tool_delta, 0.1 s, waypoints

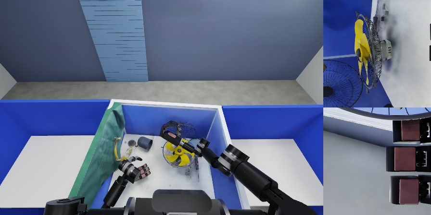R 89 1009 745, -12 11 99, -61 -79 1, 10, tips -19 93 161, -35 107 137, -40 120 108, -37 139 83. L -160 1271 518, -1 40 92, -61 -73 31, 82, tips -28 -95 160, -3 -182 188, -10 -205 163, -12 -221 132. Camera 1421, 0 75 66, 100 1 0

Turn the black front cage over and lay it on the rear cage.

R498486463504495521499t499500499i501500500m500501501r500500500 L500500500500500500499t499500499i500500500m500500500
